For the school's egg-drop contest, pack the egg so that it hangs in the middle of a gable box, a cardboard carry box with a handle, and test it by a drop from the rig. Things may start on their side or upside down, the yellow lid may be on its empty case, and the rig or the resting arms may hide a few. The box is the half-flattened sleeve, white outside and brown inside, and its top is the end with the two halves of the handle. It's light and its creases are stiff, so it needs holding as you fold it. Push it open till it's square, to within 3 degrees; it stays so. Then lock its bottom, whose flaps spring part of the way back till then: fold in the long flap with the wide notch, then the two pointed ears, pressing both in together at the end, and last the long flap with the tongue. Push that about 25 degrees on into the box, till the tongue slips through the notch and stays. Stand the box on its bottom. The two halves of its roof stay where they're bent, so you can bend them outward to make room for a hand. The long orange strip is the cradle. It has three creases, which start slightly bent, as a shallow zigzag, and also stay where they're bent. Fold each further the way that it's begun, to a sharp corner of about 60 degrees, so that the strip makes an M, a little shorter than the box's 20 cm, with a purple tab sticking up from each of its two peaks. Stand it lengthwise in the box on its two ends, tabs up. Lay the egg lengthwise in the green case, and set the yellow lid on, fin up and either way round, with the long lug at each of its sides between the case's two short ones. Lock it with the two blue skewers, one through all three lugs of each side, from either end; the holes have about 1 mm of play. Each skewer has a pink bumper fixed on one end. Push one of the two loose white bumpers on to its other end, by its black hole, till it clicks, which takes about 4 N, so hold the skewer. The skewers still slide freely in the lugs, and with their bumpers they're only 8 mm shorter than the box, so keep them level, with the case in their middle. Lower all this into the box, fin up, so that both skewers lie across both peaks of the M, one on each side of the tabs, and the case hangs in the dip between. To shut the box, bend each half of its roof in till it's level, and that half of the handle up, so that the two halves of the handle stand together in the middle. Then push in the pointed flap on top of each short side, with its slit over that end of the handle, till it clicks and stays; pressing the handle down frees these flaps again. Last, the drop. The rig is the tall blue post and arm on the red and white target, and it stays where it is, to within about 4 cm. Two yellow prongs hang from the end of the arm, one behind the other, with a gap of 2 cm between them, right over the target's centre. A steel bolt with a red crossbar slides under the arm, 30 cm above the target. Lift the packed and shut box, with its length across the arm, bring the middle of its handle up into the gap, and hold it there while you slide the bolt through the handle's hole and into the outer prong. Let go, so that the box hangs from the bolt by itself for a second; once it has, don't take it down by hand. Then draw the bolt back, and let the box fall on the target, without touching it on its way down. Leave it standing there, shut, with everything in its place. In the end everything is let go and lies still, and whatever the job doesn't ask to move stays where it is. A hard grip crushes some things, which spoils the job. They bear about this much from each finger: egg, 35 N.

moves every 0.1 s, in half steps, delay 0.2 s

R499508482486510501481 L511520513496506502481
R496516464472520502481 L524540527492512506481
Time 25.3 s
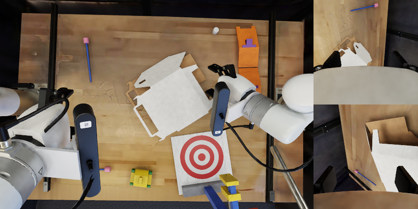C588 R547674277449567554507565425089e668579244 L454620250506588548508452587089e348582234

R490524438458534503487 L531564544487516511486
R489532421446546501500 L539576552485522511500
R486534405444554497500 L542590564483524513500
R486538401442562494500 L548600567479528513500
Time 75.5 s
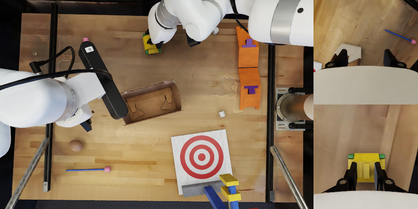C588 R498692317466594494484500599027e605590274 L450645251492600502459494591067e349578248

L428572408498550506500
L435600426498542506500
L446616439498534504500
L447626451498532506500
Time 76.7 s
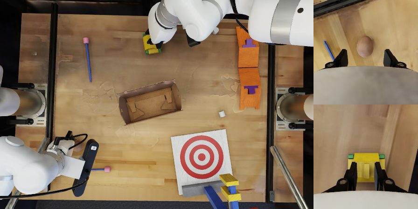C588 R498692317466594494484500599027e605590274 L421695213487599505532500595067e346579254

hold
R500510500 L500520500
R500520500 L500540500
R502530498 L494556504
R502530498 L494560502
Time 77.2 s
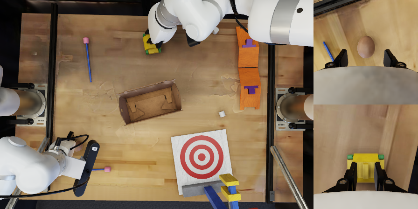C588 R498693317466594495484500599027e604590274 L421698213488599505533500595067e349578253

R502526498 L492550502
R500524498 L492538504
R500516496 L496520502
R502506496 L496506502
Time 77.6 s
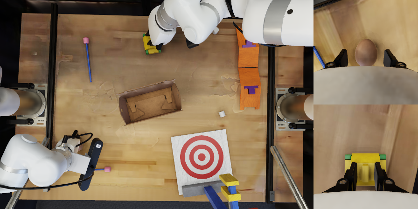C588 R498698317466594495484500599027e603592275 L421709213487599505532500595067e359575250

hold
hold
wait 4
R500500500502500500472 L500500500500500500471
R500500500502500500472 L500500500500500500471
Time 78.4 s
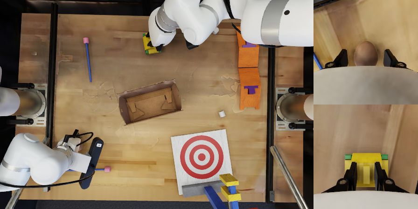C588 R498700317466594494484500599027e602592275 L420710213486599505532500595067e361575250

R500500500500500500484 L500500500500500500480
R500500502500500500491 L500500500500500500495
R500500500500500500491 L500500500500500500495
R500500500500500500491 L500500500500500500495
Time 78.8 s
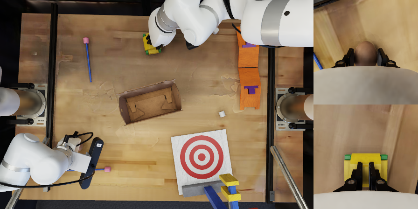C588 R498699317466594495484500599010e603592275 L420710213487599505532500595044e360575250

L500500500500500500505
R498488500 L500476500
R500474500 L500452500
R498464502 L521430517498496496500
R498462502 L534420538498494496500
R512462501 L549422555498490494500
R526462500 L554428567498488494500
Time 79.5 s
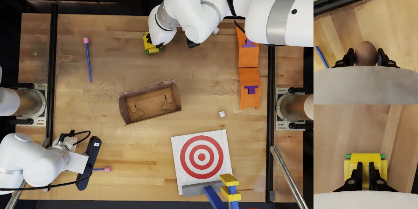C588 R498695317467594494484500599010e605590274 L421700217485599505532499595044e350578252

R558478500 L557438575500488496500
R586494499 L559446579500488496500
R604502498 L561460582498486496500
R608500495 L563470586498486496500
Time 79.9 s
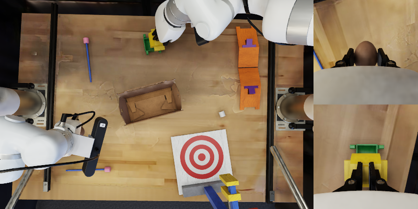C588 R506689317466594495484500599010e612585271 L432686232488599505526498597044e344580251

R602500496 L561482588498486496500
R594500494 L561490588498486496500
R568502496 L560496591500486498500
R546502499 L562498592500486498500
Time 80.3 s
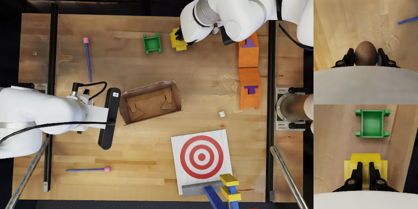C588 R527688316466594495484500599010e624579265 L445680251490599503517498599044e351578249

R522500499 L564500590498488498500
R508500500 L564500592498488498500
L564498592500486496500
L564498592500486496500
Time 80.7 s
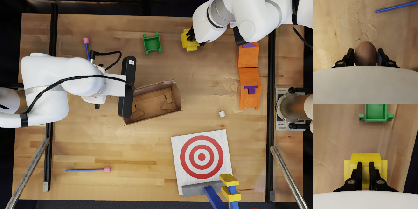C588 R535688316466594495484500599010e629577262 L458680270491600502509498600044e366574252

L564502592498488498500
L564504594498488496500
L564508596500488496500
L564514594500488498500
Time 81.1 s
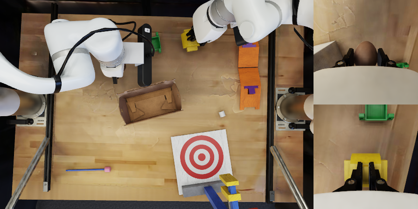C588 R535689316467594495484500599010e629577262 L471681290493600501500499600044e382574258

L564524592500488498500
L562530590500488496500
L555536583500490496500
L553538577500490498500
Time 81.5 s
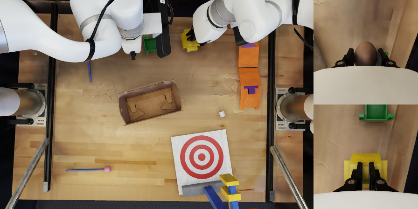C588 R535688316466594495484500599010e629577262 L484685309495600500491500600044e397579268

L539528556500492498500
L526518538
L515508519
L504502506
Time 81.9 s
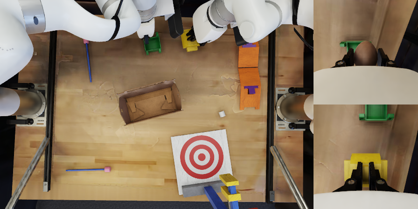C588 R535688316466594495484500599010e629577262 L493692323496600499485500599044e408585275

hold
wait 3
L509512487
L517524477
L522542465500504502500
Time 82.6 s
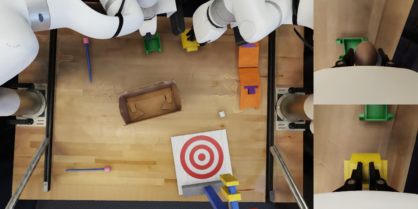C588 R535688316466594495484500599010e629577262 L494692324497600500484500599044e410587277

L526550460
L516550473
L505544490
L498536498
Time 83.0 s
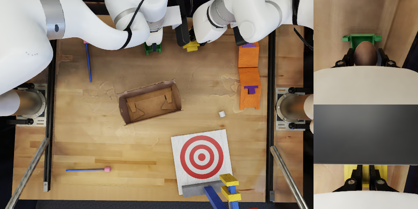C588 R535688316466594495484500599010e629577262 L499701318496600500486500599044e414589277

L498532498
L500516500
L498506498
hold
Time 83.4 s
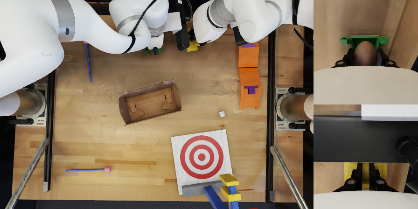C588 R535688316466594495484500599010e629577262 L500707317496600500486500599044e416592278

hold
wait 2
L500500500500502500514
L500500500500502500511
L500500500500500500507
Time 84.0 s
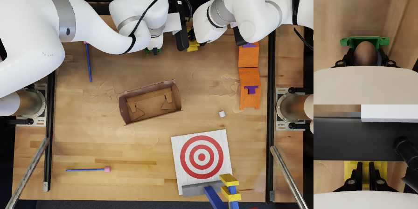C588 R535688316466594495484500599010e629577262 L499708317496600500486500599045e417592278

hold
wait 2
L500478500
L500454500
L490446503500490498500
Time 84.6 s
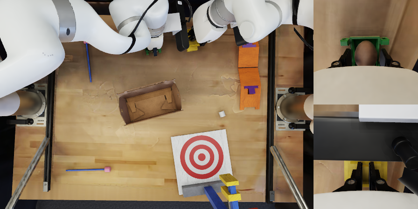C588 R535688316466594495484500599010e629577262 L499707317496600500486500599054e416591278

L472454504500480498500
R476498501 L432480506502460500500
R454498501 L404502508502442500500
R420496501 L378514505500432500500
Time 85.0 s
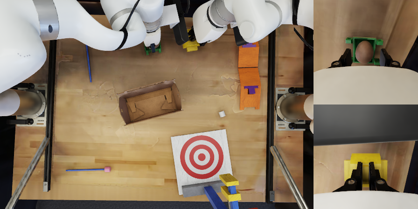C588 R535688316467594495485500599010e628577263 L495697317497600500474499596054e410586275

R398496502500502502491 L366514506500424500500
R382494503 L360514504500424502500
R378494503 L360514504500424502500
R398500504 L364512504500424500500
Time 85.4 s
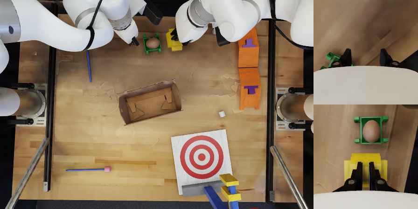C588 R518688316466594495486500599010e619581268 L471698320499600500427499568054e396579269

R420504505502502502491 L366514504500424500500
R460520504 L384514501498436500500
R486530501 L402510500498446500500
R500522502 L428506500500460500500
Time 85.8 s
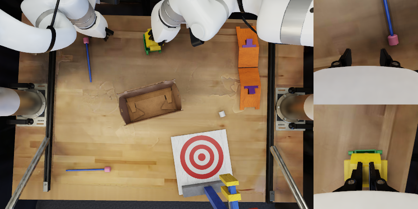C588 R499689317466594496487499599010e608588272 L444700321499600501401499517054e381574263

R502508500 L450506499500474498500
L476504499498486500500
L492502498
hold
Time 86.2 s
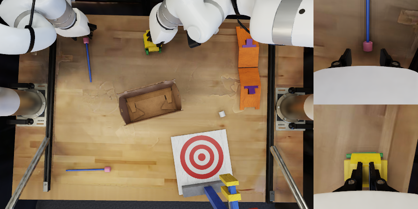C588 R499692317466594496487499599010e606589273 L431701322500600500400500490054e373574259

hold
hold
R500510500 L500500500500500500488
R500518500 L500500500500500500488
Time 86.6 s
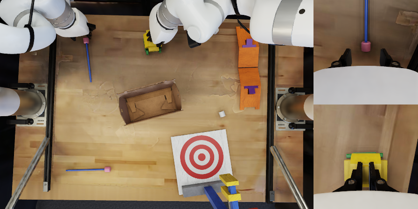C588 R498692317466594496487499599010e605589273 L430701322500600500401500489054e373574259

R502528498 L500500500500500500491
R502530498
R502520498
R502508498
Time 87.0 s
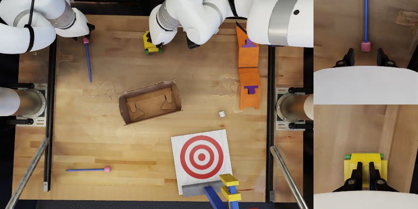C588 R498696317465594496487499599010e605590274 L430701322500600500401500489042e373574259

hold
hold
R500510500
R500520500
R502516500
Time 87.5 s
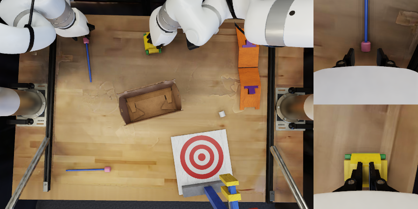C588 R498697317465594496487499599010e604591275 L430701322500600500401500489042e373574259

R502506500
hold
hold
L500516500
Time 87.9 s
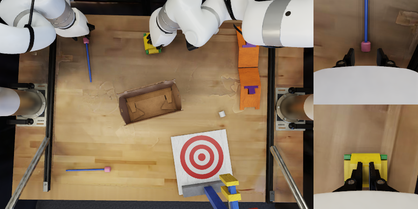C588 R498699317465594496487499599010e603592275 L430701322500600500401500489042e374574259

L500534500
L496548496
L496554496
L496544496
L496532494
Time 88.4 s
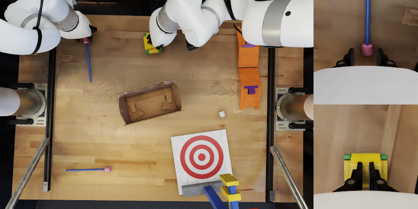C588 R498699317465594496487499599010e603592275 L431709322500600500401500489042e378574263

L498516498
L498506498
hold
hold
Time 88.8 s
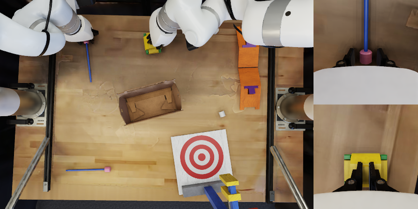C588 R498699317465594496487499599010e603592275 L430714322500600500401500489042e383575266

L500500500500500500460
L500500500500500500460
L500500500500500500471
L500500500500500500480
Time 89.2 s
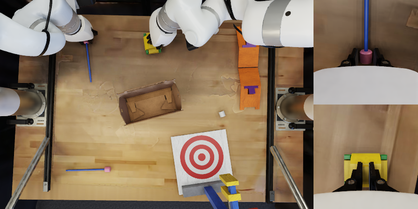C588 R498699317465594496487499599010e603592275 L430714322500600500401500489026e383575266

L500500500500500500480
L500500500500500500480
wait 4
L500478500
L500456500
L508452504502480498490
L510462499502462498490
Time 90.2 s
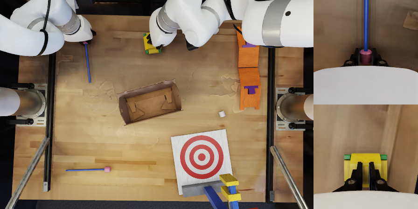C588 R498699317465594496487499599010e603592275 L430711321499600499401499489021e381575265

L514478495502446498490
L518492495502430496490
L518500493500424496490
L517502491498420498490
